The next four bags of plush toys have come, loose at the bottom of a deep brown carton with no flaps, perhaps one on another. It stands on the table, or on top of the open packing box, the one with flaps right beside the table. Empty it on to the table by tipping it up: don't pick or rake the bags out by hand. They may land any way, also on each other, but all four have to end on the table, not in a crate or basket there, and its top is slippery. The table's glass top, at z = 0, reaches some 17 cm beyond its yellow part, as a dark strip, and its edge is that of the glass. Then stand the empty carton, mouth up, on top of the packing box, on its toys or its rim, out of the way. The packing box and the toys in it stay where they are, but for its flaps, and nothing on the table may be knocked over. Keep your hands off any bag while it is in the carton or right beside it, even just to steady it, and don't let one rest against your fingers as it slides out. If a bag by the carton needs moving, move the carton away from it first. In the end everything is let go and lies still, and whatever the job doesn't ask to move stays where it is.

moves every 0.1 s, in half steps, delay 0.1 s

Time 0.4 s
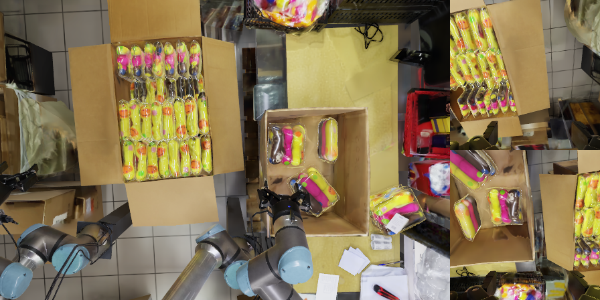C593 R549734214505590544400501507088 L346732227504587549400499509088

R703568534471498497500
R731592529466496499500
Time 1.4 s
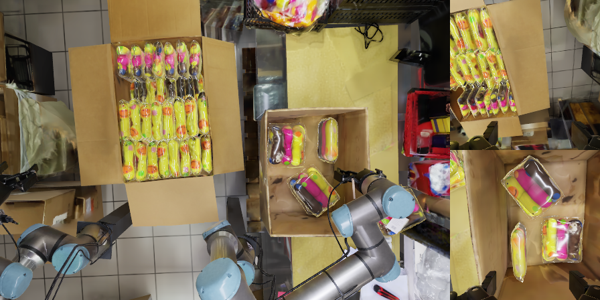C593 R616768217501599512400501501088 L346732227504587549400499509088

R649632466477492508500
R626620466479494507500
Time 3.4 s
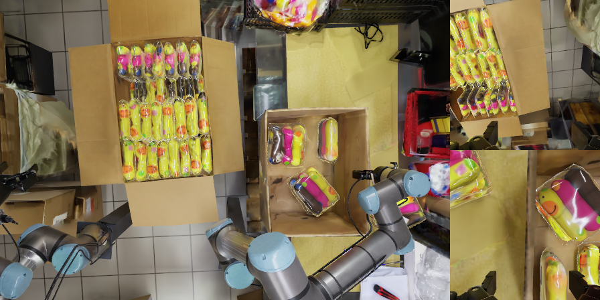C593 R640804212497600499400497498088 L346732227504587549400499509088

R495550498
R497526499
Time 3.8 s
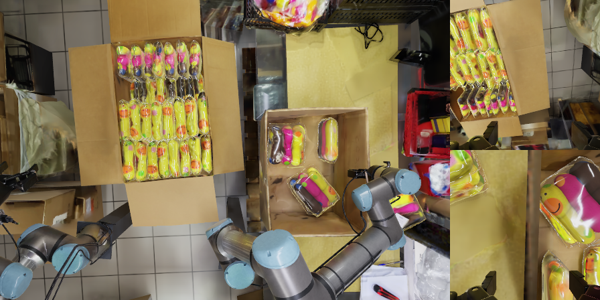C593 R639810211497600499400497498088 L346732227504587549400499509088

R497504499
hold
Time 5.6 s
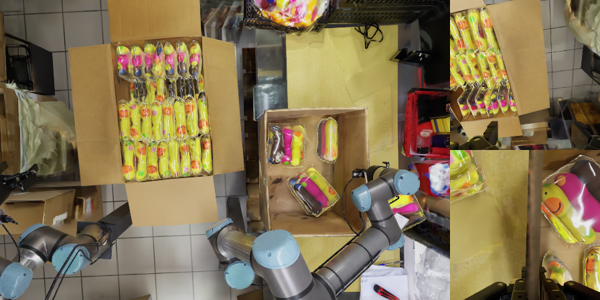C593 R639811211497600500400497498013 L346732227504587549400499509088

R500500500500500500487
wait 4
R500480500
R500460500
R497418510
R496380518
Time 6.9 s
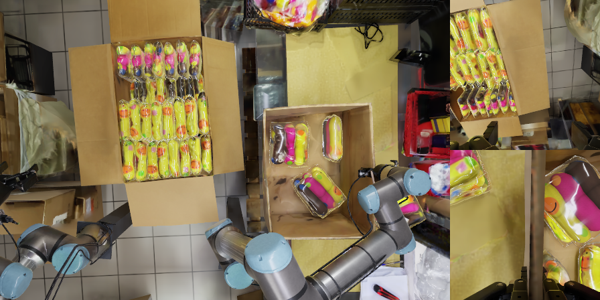C593 R638791216498600500400498496014 L346732227504587549400499509088

R471364568502486480490
R463358583503480473490
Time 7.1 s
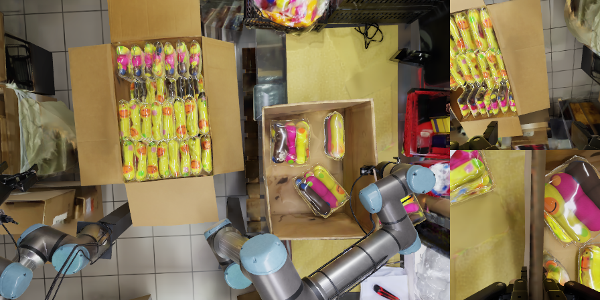C593 R636784219501600500400501494014 L346732227504587549400499509088

R459352593504474469490
R466386573503480473490
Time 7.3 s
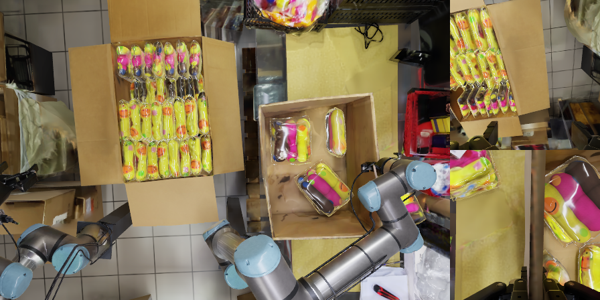C593 R634776224506600500401506490014 L346732227504587549400499509088

R465392576505476471490
R464396578507474466490
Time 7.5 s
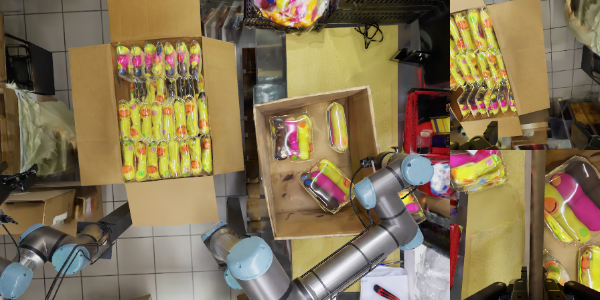C593 R632769229512599501402512485014 L346732227504587549400499509088

R463398581509468461490
R463400583512464456490
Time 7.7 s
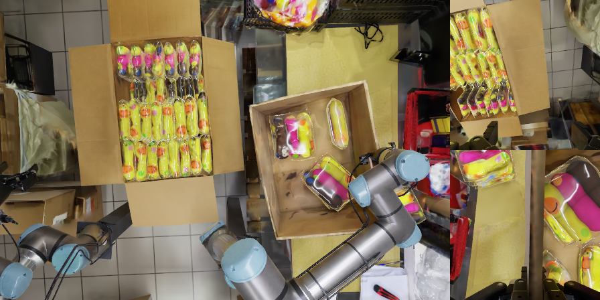C593 R630763233519598504404519480014 L346732227504587549400499509088

R468416573515460452490
R473432561516458450490
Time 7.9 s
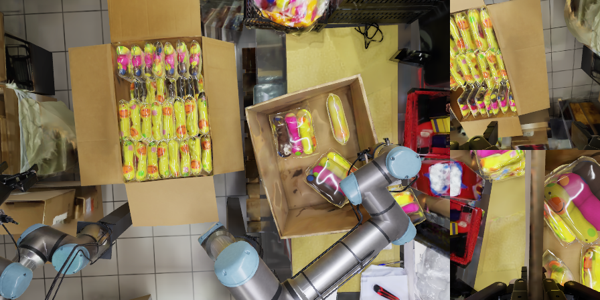C593 R628757238527596508408529473014 L346732227504587549400499509088

R479448550521458450490
R482458540523458450490
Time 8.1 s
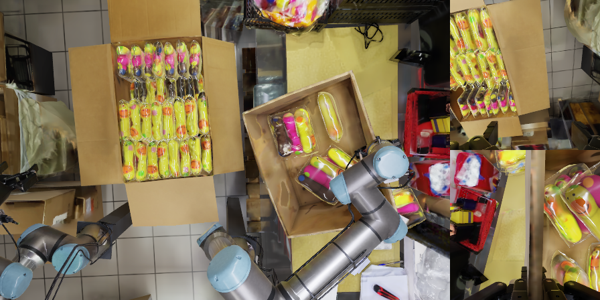C593 R626753242536592514414539466014 L346732227504587549400499509088

R486468533525458451490
R487472528526458453490
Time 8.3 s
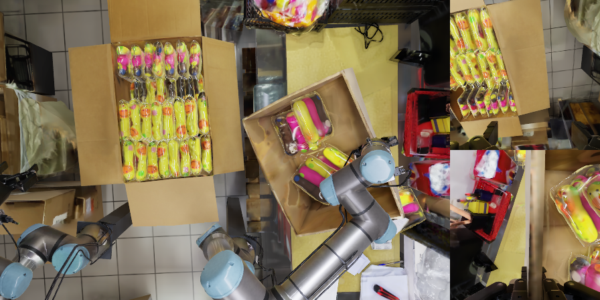C593 R625751244544587522422549461014 L346732227504587549400499509088

R487476524528458454490
R488480521529456456490
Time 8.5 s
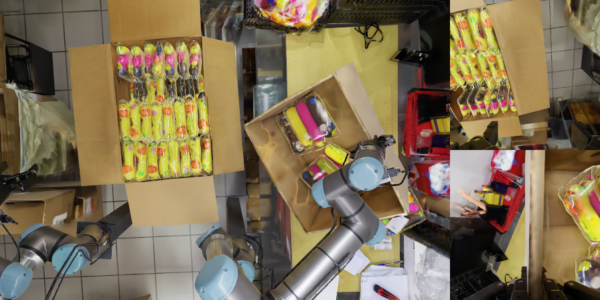C593 R624750246549581531431558458014 L346732227504587549400499509088

R492482520532456457490
R491482518533456456490
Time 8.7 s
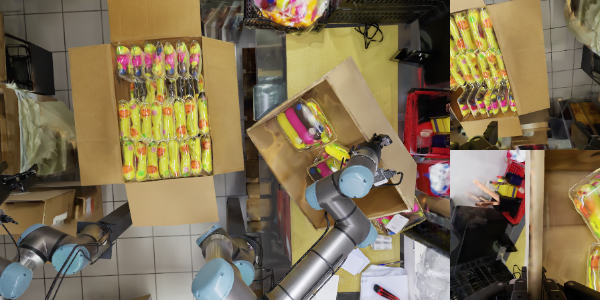C593 R624749247553575540440567455014 L346732227504587549400499509088

R491484518536456458490
R491484518538458459490
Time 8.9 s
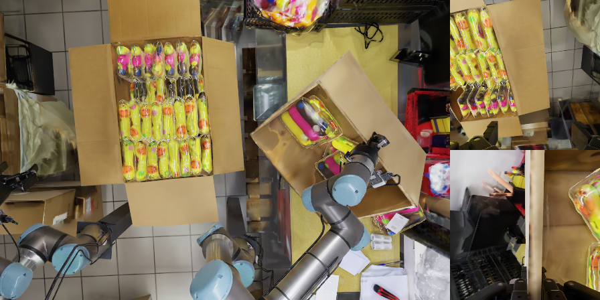C593 R624749248555567550450574455014 L346732227504587549400499509088

R489488517540458463490
R489490517542458464490
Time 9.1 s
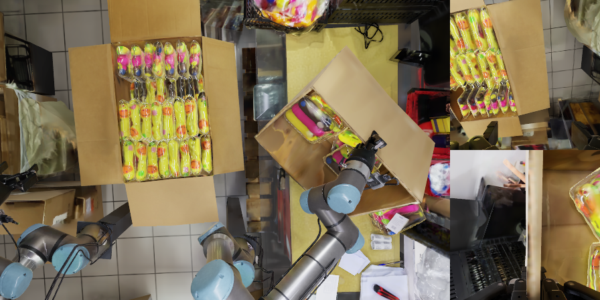C593 R623748250555558560460582458013 L346732227504587549400499509088

R489494517543456466490
R491498516544456468490
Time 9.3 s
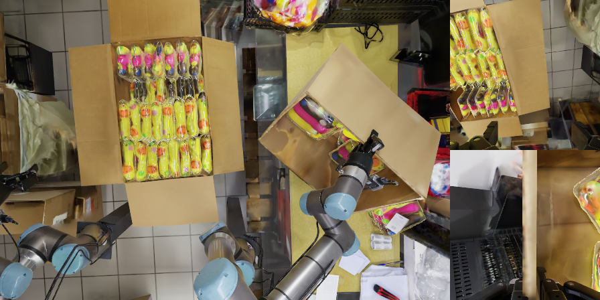C593 R623748251553548570470588462013 L346732227504587549400499509088

R493498515544456469490
R493500515545458471490
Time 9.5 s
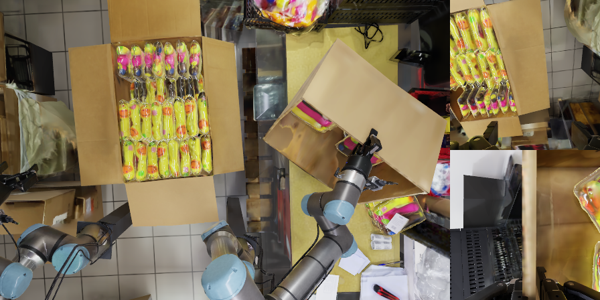C593 R622748252549538579479592468013 L346732227504587549400499509088

R498502513548458473490
R502504512549458476490
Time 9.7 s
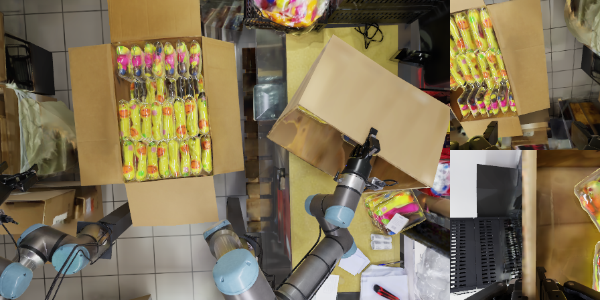C593 R622748253543527586487596476013 L346732227504587549400499509088

R506508511551460478490
R510508511552460479490
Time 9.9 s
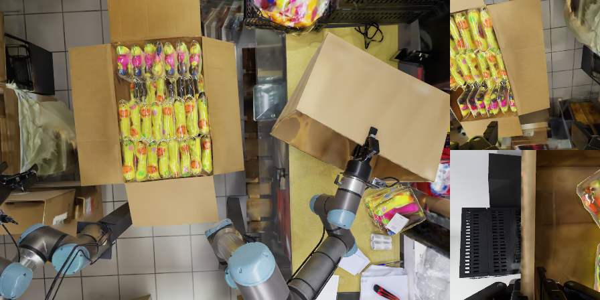C593 R623748254537516592493599485014 L346732227504587549400499509088

R513512508555464481490
R515518507557468482490
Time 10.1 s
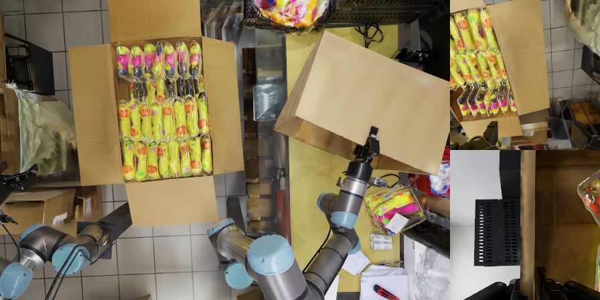C593 R623748255530504595498600496014 L346732227504587549400499509088

R514528504553478483490
R513538502552484486490
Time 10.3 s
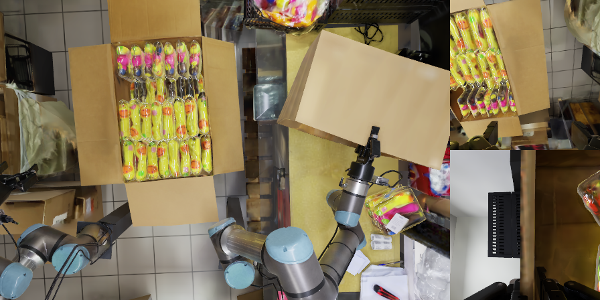C593 R625748255524492597501600508014 L346732227504587549400499509088

R510538499543492489490
R506530498545496488490
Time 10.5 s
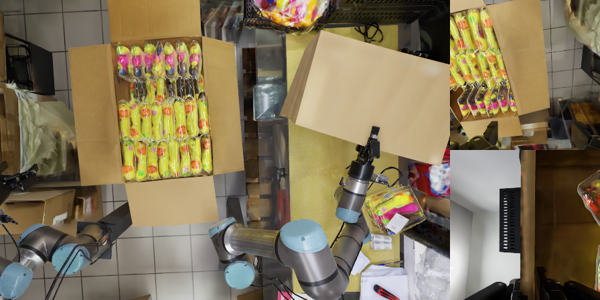C593 R625751255520481596503598519014 L346732227504587549400499509088

R503518497547498490490
R500490494549500489490
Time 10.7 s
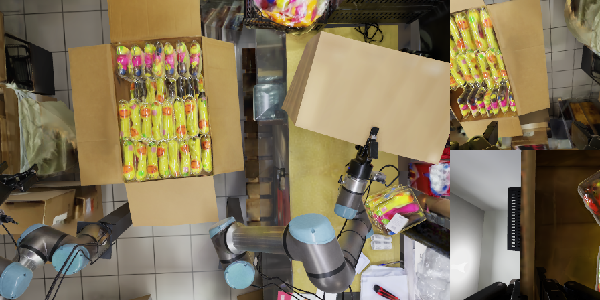C593 R626753255520472594505596527014 L346732227504587549400499509088

R499466490551500488490
R498434484549500489490
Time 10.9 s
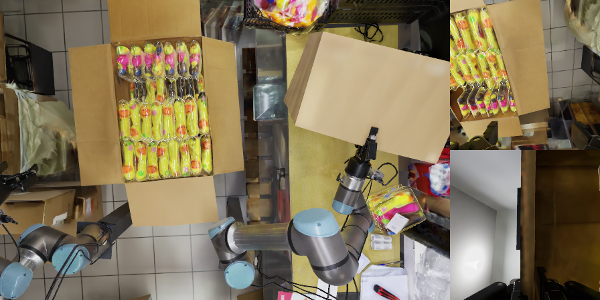C593 R626752255519463591507593537014 L346732227504587549400499509088

R498408477547500490490
R498422482535500492490
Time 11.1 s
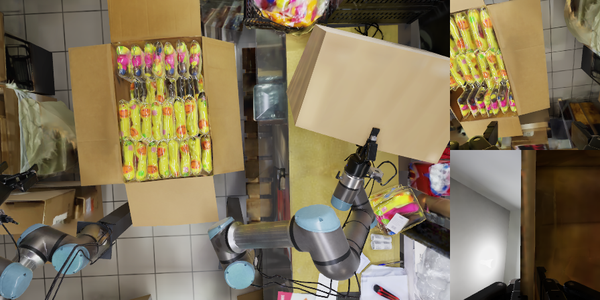C593 R626748254518453586509588546014 L346732227504587549400499509088

R499442485524500496490
R499466492514500497490
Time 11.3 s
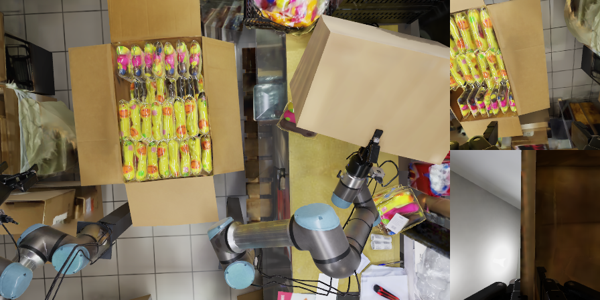C593 R626743253517447583511585552014 L346732227504587549400499509088

R501482496506500500490
R499490498
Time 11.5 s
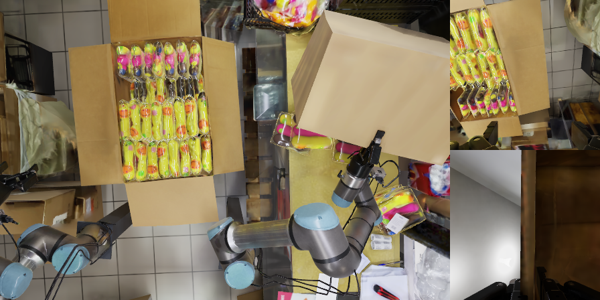C593 R626741253517445582511584554014 L346732227504587549400499509088

R499494498
R499496498
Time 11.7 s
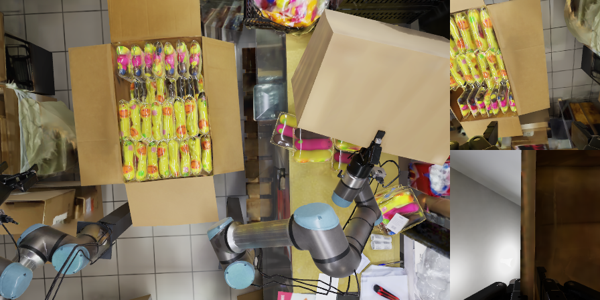C593 R626741253517445582511583554014 L346732227504587549400499509088

R499496498
hold
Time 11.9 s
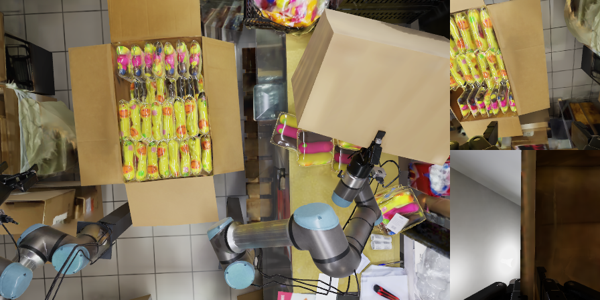C593 R626741252517444581511583555014 L346732227504587549400499509088

hold
hold
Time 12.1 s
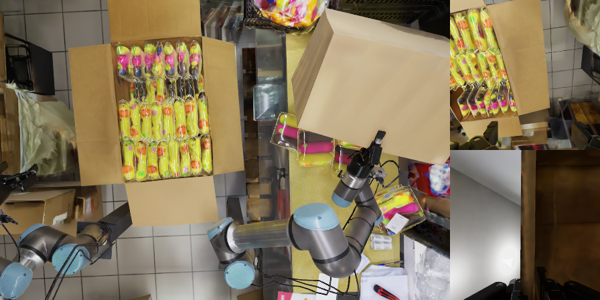C593 R626740252517444581511583555014 L346732227504587549400499509088

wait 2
R491470505488502502490
R482438510476506504490
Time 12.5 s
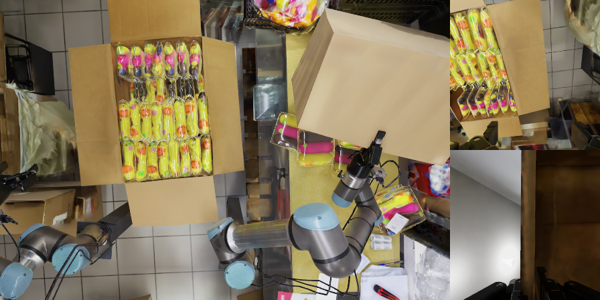C593 R626740252517444581511583554014 L346732227504587549400499509088

R473416514463510509490
R467402516455512510490
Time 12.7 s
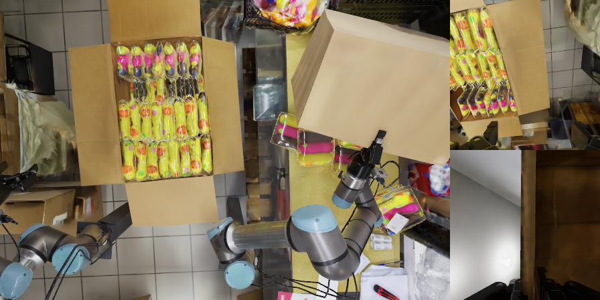C593 R625736253519449584511586550014 L346732227504587549400499509088

R464406517449514512490
R461412516448514514490
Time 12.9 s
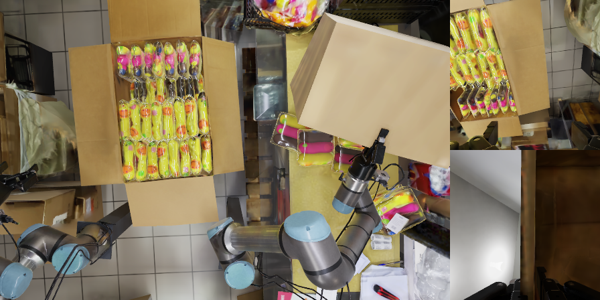C593 R623729254523458588510591541014 L346732227504587549400499509088

R459422517444514516490
R457432517445514517490
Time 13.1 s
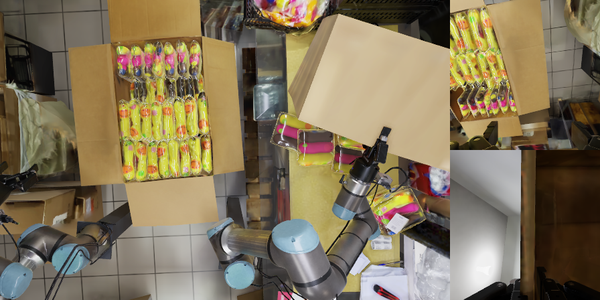C593 R621724255527469591508595530014 L346732227504587549400499509088

R457442517443514518490
R457450517441514519490
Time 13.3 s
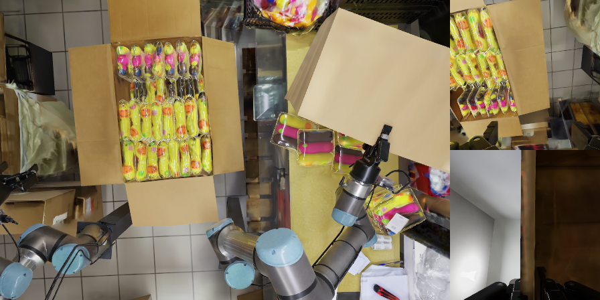C593 R619719256531481593505598518014 L346732227504587549400499509088

R457460515442514521490
R457466515440514521490
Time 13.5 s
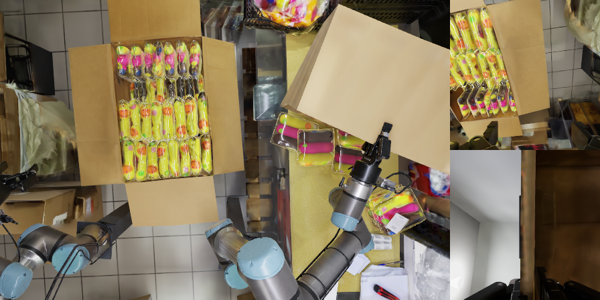C593 R617716257534493594502600506014 L346732227504587549400499509088

R456472513440514523490
R458474513438514524490
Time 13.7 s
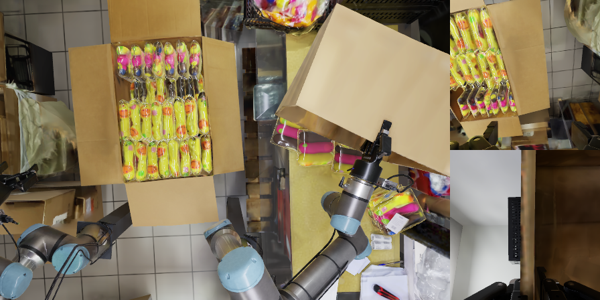C593 R615714258537507593497600494014 L346732227504587549400499509088

R458476513439514526490
R457476511439512526490
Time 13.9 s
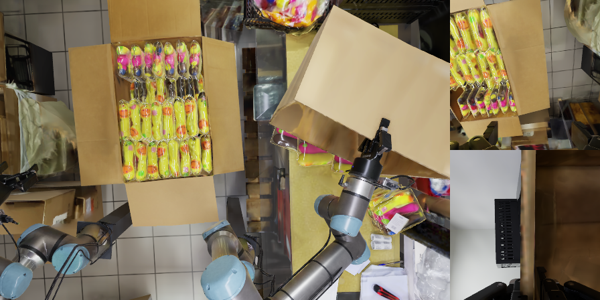C593 R613712259540520590491598482014 L346732227504587549400499509088

R457478511440512528490
R457480511440512528490
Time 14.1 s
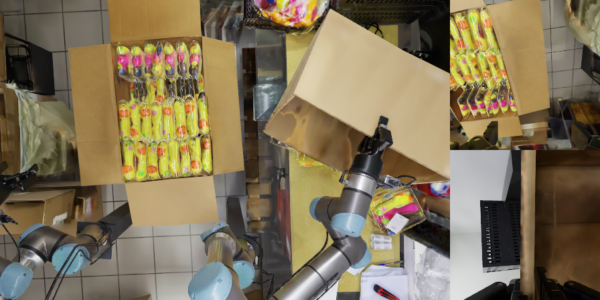C593 R610711260541534585485594470014 L346732227504587549400499509088

R457480511440514530490
R457480511442514529490
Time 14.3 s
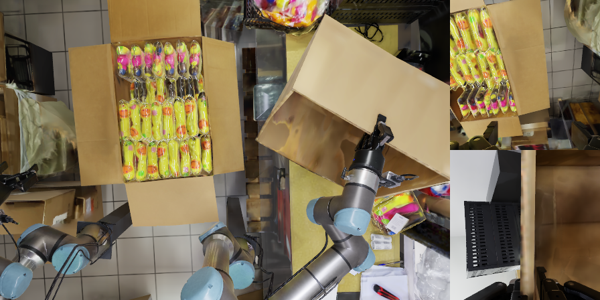C593 R608710261540546579478589459014 L346732227504587549400499509088

R457478511443514531490
R459480510443514531490
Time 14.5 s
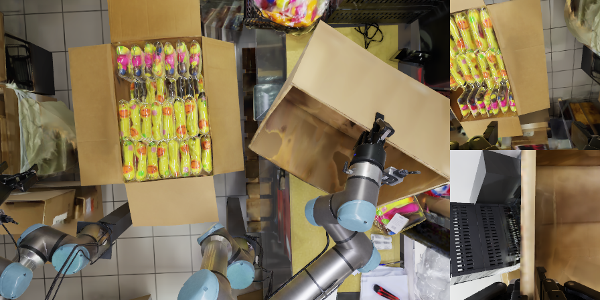C593 R606708262540558571472582450013 L346732227504587549400499509088

R459482510442514533490
R459482510442514535490
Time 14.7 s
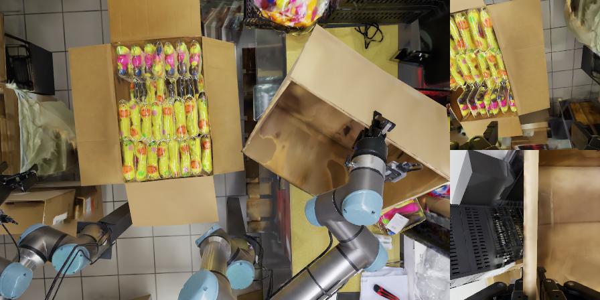C593 R604707262537568563465573441013 L346732227504587549400499509088

R459482510443514537490
R459482510443514537490
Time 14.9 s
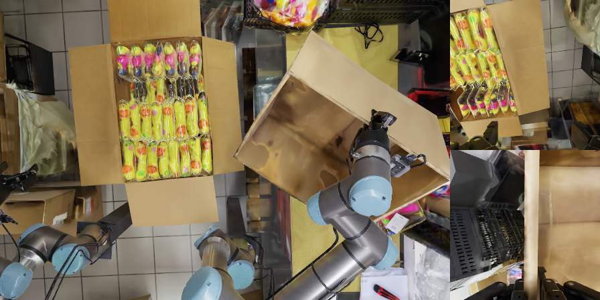C593 R601706263534578553458563434013 L346732227504587549400499509088

R469488509457510528490
R479494505471508519490
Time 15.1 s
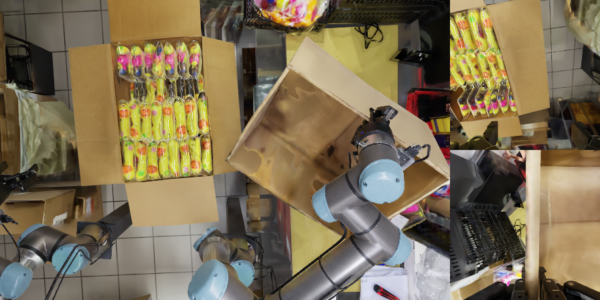C593 R599704264529586542452551429013 L346732227504587549400499509088

R486498503482504510490
R492502503492502507490
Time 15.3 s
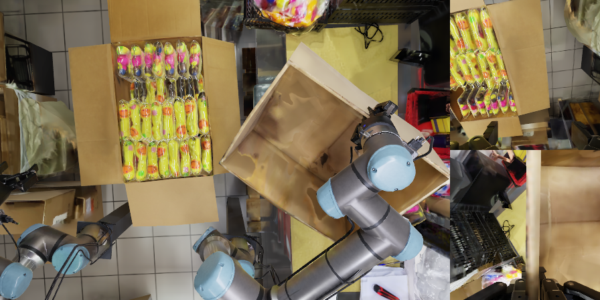C593 R598704264527589537449546427013 L346732227504587549400499509088

R497504503
R499504503
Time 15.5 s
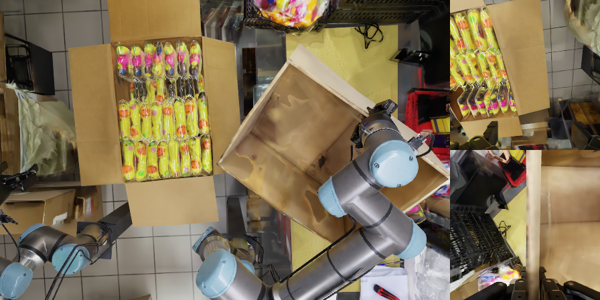C593 R598704264526590536448544427013 L346732227504587549400499509088

R499504503
R499504503
